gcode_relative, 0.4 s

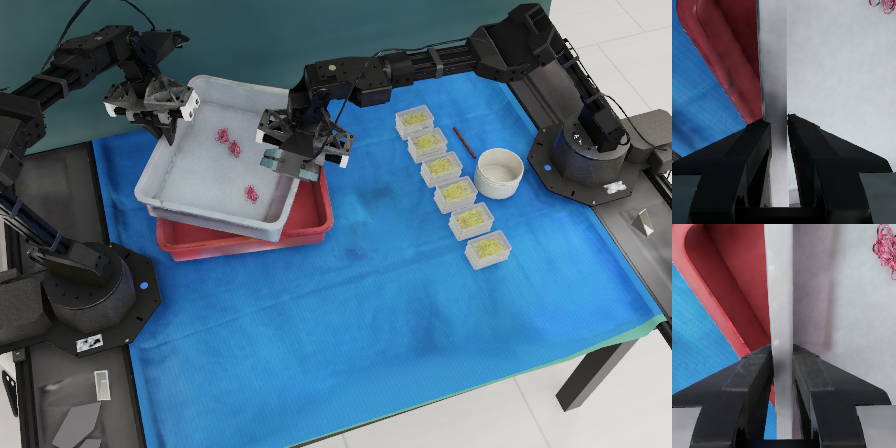R 64 83 151, 10 14 -99, 52 84 17, 8. L 205 285 154, -10 -14 -99, -52 -83 17, 6. Camera -646 269 1039, 54 -19 -82, -32 -95 1

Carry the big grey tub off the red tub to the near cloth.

T1 G91 G1 X-16.8 Y-9.2 Z2.3 A-0.1 B0.3 C-1.8 S0.0
T2 G91 G1 X-13.2 Y-8.9 Z-2.7 A0.5 B0.6 C-1.6 S0.0
